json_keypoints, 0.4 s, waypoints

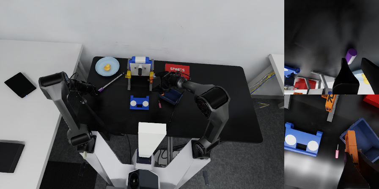R 324 -101 142, 26 5 -97, 28 -96 3, 13. L 358 340 44, 36 -35 -86, 69 72 -1, 33. Camera -150 14 988, 46 1 -89, 5 -100 2
{"right": {"points": [293.4, -107.0, 258.2, 319.6, -85.7, 141.9, 328.5, -117.1, 142.7]}, "left": {"points": [314.2, 382.1, 147.1, 376.1, 358.8, 43.6, 339.6, 320.5, 43.9]}}

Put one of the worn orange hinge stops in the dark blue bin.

{"right": {"points": [334.2, -145.0, 229.3, 347.6, -126.7, 110.7, 356.6, -152.7, 110.9]}, "left": {"points": [313.9, 381.8, 147.0, 376.4, 359.2, 43.5, 338.9, 319.8, 43.7]}}
